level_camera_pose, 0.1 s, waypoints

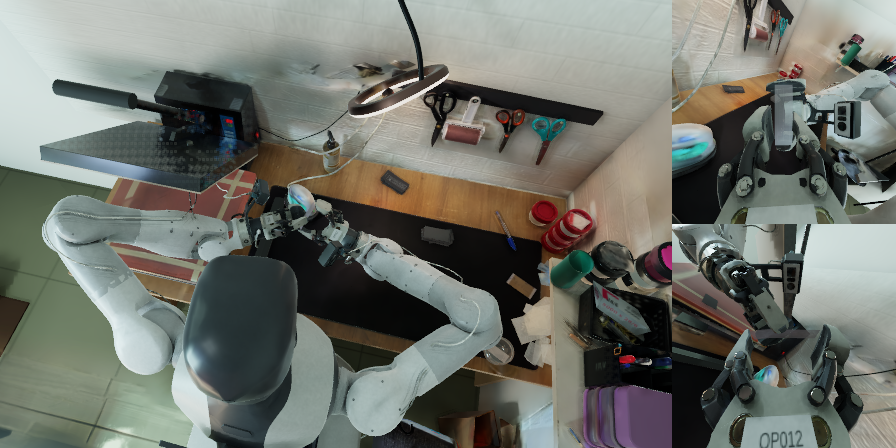R -78 1000 493, -86 -37 36, 51 -69 52, 84. L -85 998 489, 96 -2 27, 24 -46 -86, 25. Camera 1234, 0 91 42, 100 0 0
R481750373414463536551431552084 L479749372596498527524454414025

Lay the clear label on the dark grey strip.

R480750373414464536551431552104 L479750373596498527523454414017
